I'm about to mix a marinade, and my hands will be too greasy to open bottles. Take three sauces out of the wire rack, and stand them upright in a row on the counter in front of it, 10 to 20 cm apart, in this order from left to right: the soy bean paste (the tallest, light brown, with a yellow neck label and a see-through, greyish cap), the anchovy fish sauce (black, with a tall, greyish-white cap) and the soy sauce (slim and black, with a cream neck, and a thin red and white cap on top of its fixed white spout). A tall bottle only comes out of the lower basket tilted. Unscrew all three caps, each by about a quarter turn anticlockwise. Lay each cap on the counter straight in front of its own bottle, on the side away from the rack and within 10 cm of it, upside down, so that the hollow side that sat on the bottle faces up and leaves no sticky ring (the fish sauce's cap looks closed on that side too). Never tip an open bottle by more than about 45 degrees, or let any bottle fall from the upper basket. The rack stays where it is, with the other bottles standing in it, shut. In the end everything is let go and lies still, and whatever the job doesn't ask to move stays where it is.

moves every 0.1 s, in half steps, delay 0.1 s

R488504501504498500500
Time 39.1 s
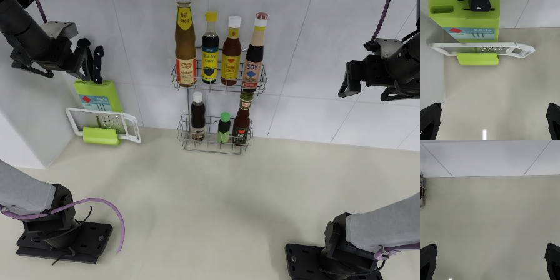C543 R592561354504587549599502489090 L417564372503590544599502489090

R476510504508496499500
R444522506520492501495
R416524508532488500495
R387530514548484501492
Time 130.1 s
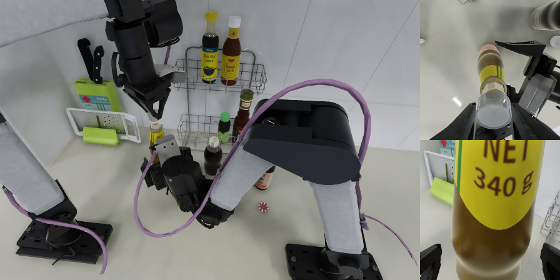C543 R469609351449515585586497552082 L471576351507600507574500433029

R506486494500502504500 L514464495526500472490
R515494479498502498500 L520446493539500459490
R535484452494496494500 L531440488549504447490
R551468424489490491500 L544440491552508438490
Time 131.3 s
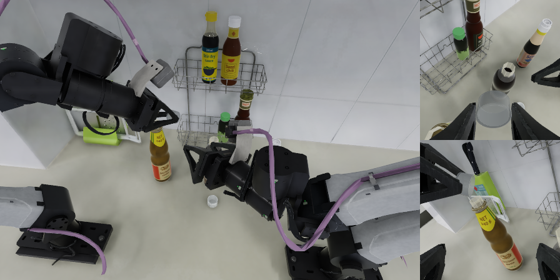C543 R498580330434506575569544557075 L484570342569559542556492418029

R534498492430474539500 L580426473553540422490
R518498495426470539500 L570418473549536427490
R504482498425468545500 L553416476542528437490
R496466496425464551500 L539422477535522450490
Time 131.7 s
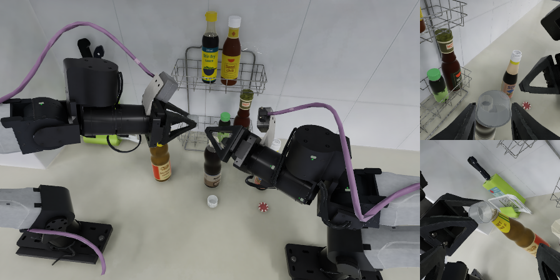C543 R507571330426506567544579542075 L496569340590525536539493408029

R494458494425464553500 L523434482528516464490
R493452492426464555500 L513448485520512475490
R491458487439468546500 L507464487515510483490
R489468485450472537500 L505480488511508489490
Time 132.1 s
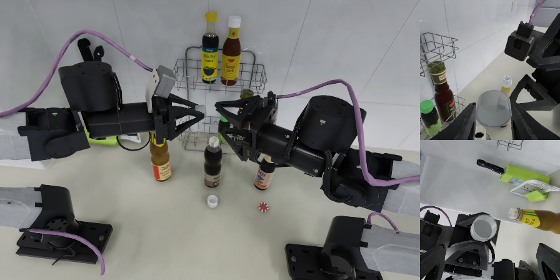C543 R508562334418503557515598516075 L499562339594508533534497406029

R491486481467478522500 L503488490509508491490
R493492484479484513500 L503492490508506493490
R497490486491490509500 L503492492506506494490
R499488490496494506500 L502492494504504496490
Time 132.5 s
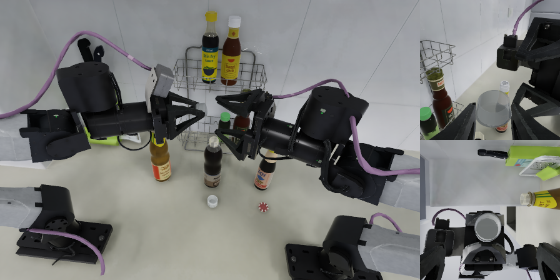C543 R507561333413503550503600499075 L500561338595505531531498405029

R501488492 L502494496
R502488494
R504488494
R504490496 L500504500
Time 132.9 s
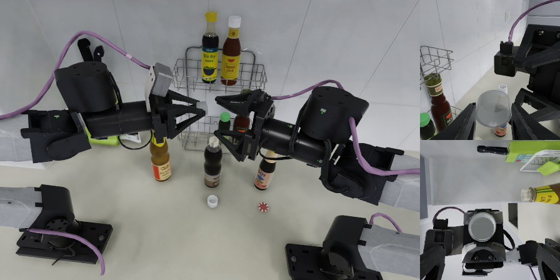C543 R506561332412503548502600497075 L500559337595502530530500405029

R502492498 L500504500
hold
hold
hold
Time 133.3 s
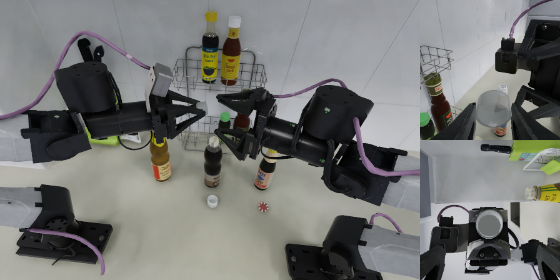C543 R507560332412501548500600498075 L500560337595502530530500405029

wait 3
R490498505
R481494509
R471490514
R463492518
R465496516
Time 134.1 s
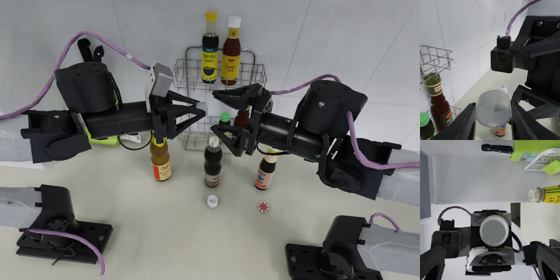C543 R504559334412502547501600498075 L500560337595502530530500405029

R467498518
R475492516
R479492513
R486490507
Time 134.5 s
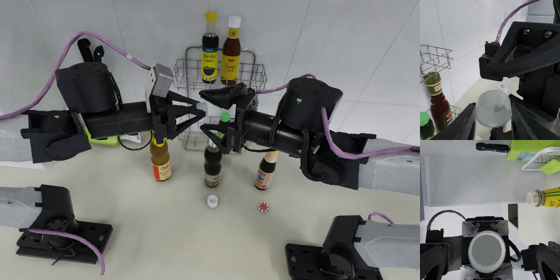C543 R499560336412504547503600497075 L500560337595503530530499405029

R494490504
R498492502
R498494502
R498498502502502500460
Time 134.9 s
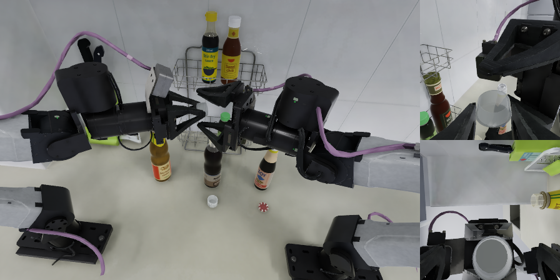C543 R497559337412502547501600498075 L500560337595503530530499405029

R498500502502502500460
R498500500500500500460
R500500500500500500475
R500498498502500500482
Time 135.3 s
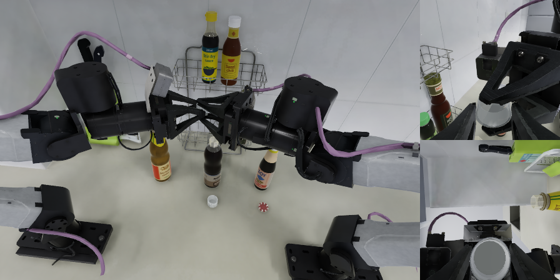C543 R497560337412502548501600498030 L500560337595502530530499405029

R500498498502500500483
R500498498502500500483
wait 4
L500502502500500500528
L500502502500500500528
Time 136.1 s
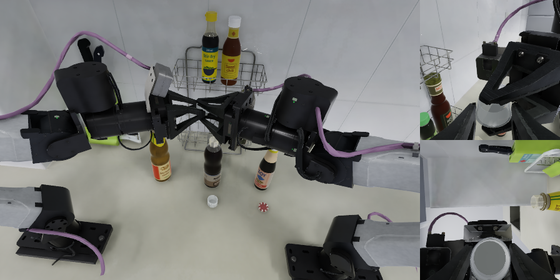C543 R497560337412502548501600498029 L500560337595502530530500405029

L500502502500500500521
hold
R502502502
hold
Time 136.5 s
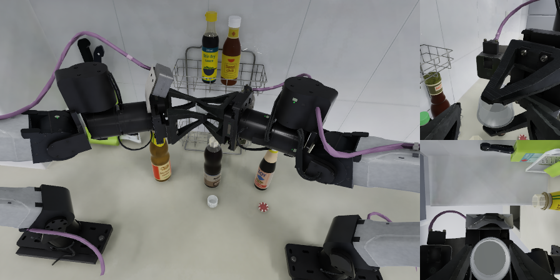C543 R497559337412501548501600500029 L500560337595503530530499405056

L486498495
L473498490
R510506503 L449496483
R520512507 L433494480
R524532504503498492490 L415500486494494506500
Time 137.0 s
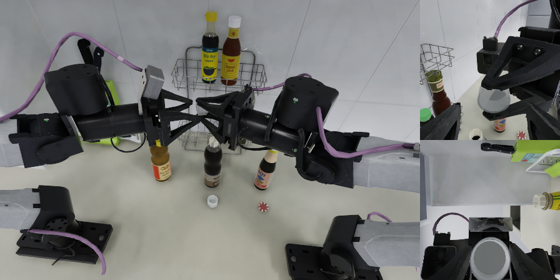C543 R497559337412501548501600500029 L495559336595501530530500405056

R522558499507496480490 L407510492487488517500
R493590482519492459490 L401522513470472532500
R468606472528490440490 L396520529459462543500
R452620467537490427490 L390524537449452551500
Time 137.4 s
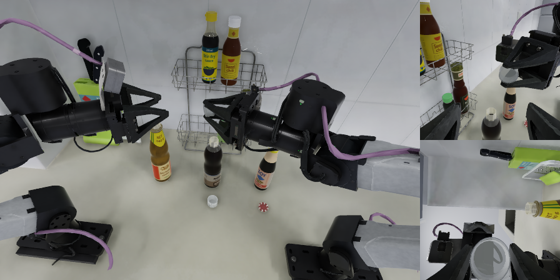C543 R500562337413503549508599508029 L480557337591507541541498409056

R448630467541494419490 L384534538446448556500
R453626479545496419490 L384548536442450558500
R457614487549498421490 L380556536440448560500
R456608497551494422490 L378554532442448558500
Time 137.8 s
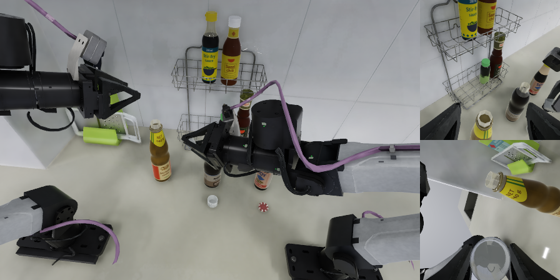C543 R491577330413523543536590525029 L465555345575532558564491424056

R456608501549492423490 L377544524446450556500
R454612505547486423490 L389534517453456551500
R454614507545482423490 L397526513459460547500
R453618511543476423490 L422520503468470536500
